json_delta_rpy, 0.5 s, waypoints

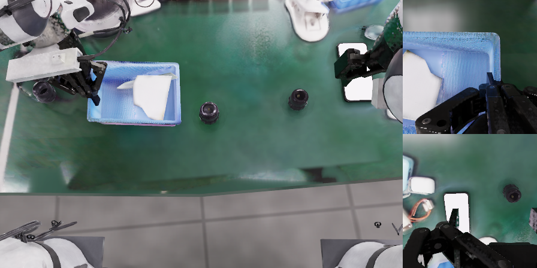R 330 -279 228, 9 0 -100, 0 100 0, 86. L 355 253 102, -36 -23 -90, -7 97 -22, 3. Camera 4 -6 863, 34 3 -94, 1 -100 -3

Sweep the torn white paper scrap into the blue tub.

{"right": {"position": {"x": 0.0, "y": 0.1, "z": -0.4}, "rotation": {"roll": 0.0, "pitch": 0.1, "yaw": 0.1}}, "left": {"position": {"x": 31.9, "y": 21.6, "z": -27.9}, "rotation": {"roll": -0.1, "pitch": 0.0, "yaw": -1.0}, "grip": 0.00}}
